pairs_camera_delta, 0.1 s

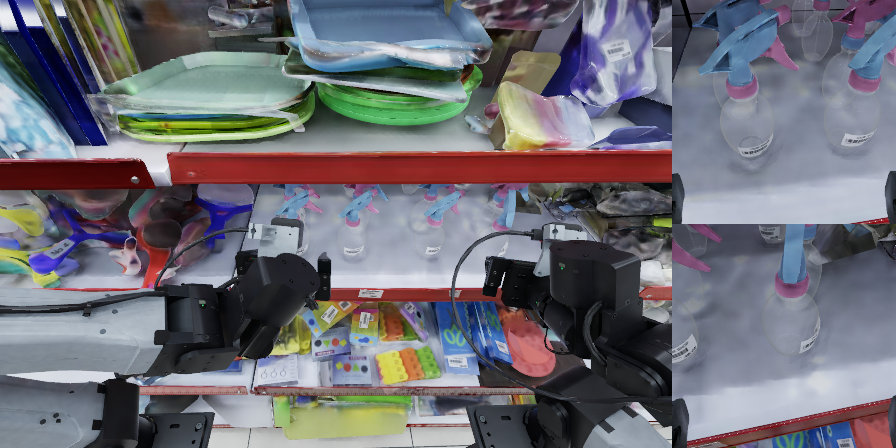R 318 73 506, 16 -28 95, 98 12 -14, 98. L -71 55 504, 14 -40 91, 99 8 -12, 98. Camera 546, 0 -70 -71

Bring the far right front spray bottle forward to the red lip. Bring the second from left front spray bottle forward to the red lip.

R: position x=+5 y=+0 z=+12 rotation rx=+3.3 ry=+2.5 rz=+1.7 | L: position x=+19 y=+6 z=+14 rotation rx=+1.5 ry=-1.0 rz=+2.4
